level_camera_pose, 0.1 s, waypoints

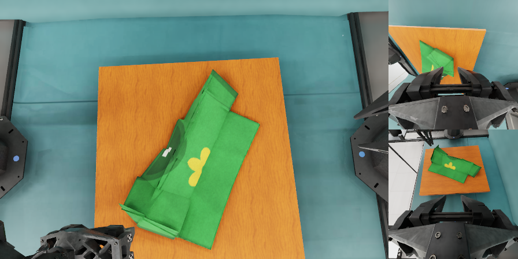R 271 530 150, -74 67 -1, -1 0 100, 41. L -144 628 -11, 36 90 24, -93 37 1, 42. Camera 781, -1 96 28, 100 1 0
R568633287426567499499500600041 L464657247536590524407537501042

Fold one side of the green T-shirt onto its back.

R568633288427568499498500600041 L465664251534590526406535500041
